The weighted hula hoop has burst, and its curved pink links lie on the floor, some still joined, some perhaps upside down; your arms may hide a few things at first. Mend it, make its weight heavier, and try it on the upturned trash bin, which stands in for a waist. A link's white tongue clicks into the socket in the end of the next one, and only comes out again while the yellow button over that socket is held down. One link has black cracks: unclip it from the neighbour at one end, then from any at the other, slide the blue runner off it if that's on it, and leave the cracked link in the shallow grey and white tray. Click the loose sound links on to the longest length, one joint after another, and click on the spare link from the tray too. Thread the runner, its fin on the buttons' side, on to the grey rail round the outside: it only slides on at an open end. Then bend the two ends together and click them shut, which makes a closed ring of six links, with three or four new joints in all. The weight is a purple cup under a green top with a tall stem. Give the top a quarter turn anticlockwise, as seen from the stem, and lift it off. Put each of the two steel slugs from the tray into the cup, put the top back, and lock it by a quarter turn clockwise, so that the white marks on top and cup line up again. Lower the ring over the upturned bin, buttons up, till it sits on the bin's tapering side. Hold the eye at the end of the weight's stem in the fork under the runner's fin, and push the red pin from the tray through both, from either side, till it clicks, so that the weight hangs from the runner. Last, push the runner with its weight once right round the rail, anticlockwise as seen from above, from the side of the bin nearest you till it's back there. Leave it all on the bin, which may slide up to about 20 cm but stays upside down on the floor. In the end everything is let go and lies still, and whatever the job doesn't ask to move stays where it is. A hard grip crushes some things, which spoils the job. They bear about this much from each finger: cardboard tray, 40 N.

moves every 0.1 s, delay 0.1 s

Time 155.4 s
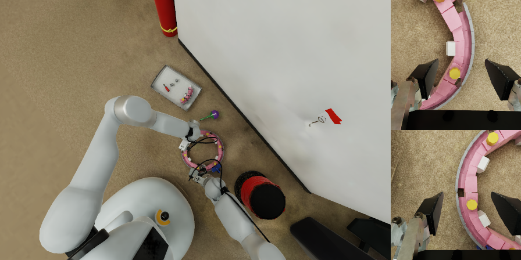C586 R490798210468593515544501590065e557667145 L484804251491599489411497546065e437656276

R504501499
hold
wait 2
R499505501
R497510502
R493519503499499499500
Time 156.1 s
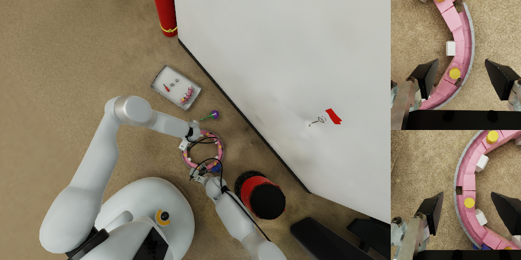C586 R490799210468594514543501590065e556667147 L484804251491599489411497546065e437656276

R492524503
R494517502499499499500
R497516500
R496516502e490517497
R494516500e490519494
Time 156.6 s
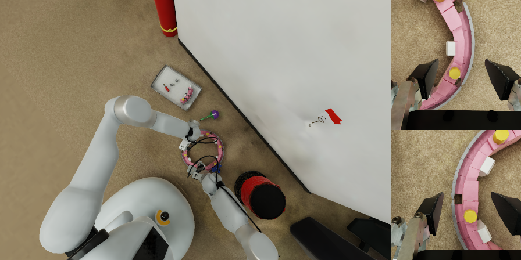C586 R487808212470594513541501591065e551673150 L484804251491599489411497545065e437656276

R495512501
R497510502
R497508502
R497508501
R497507501e494510495
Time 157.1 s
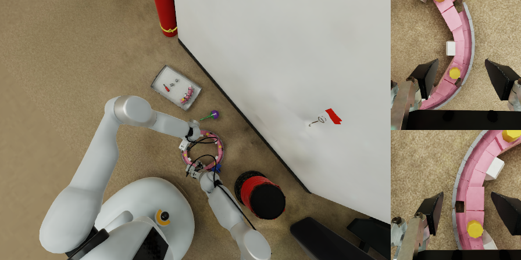C586 R486813213470594513542501591065e547679149 L484804251491599489411497545065e437656276

R498505500e495510493
R498504499500501500477
R500505500500501499477
R500503500500501499461
R499501500500500500473
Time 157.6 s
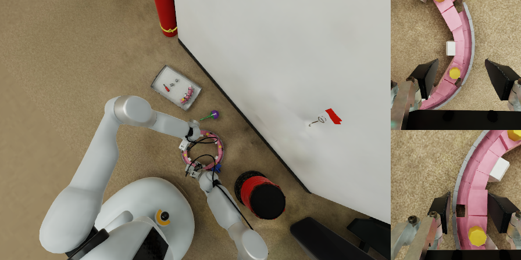C586 R485815213470595513542501591038e546681148 L484804251491599489411497545065e437656276

R499500500500500500482
R499500500500500500482
R499500500500500500482
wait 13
R500497500 L498498508
R500494500 L496497517
R501489501502500499490 L493496530
R502486502504500497490 L491495536
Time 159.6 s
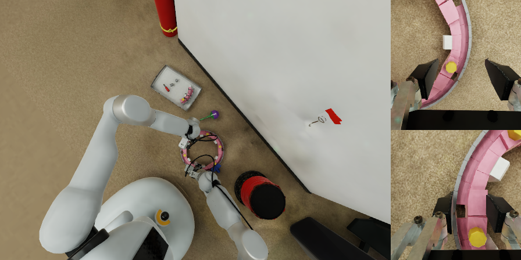C586 R485814212471595513542501591039e546681148 L483803255491599489411497546065e436655277

R501485502504500497490e508497488 L490495537
R499484503505500497490e507497487 L491495536
R498483504506500497490 L490495537
R498482504506500496490 L490495539
R500486505504500497490 L493497527
